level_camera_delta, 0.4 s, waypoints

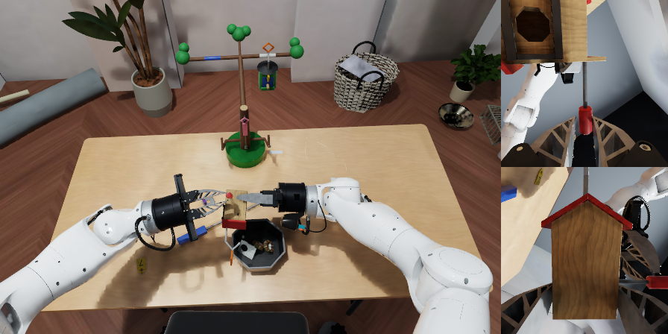R -29 779 451, -100 -1 2, 0 -87 -49, 50. L -62 701 410, 96 -18 20, -26 -47 84, 13. Camera 974, -1 82 57, 100 1 0

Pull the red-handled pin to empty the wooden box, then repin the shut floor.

R500500500500500500459 L500510506500500500487
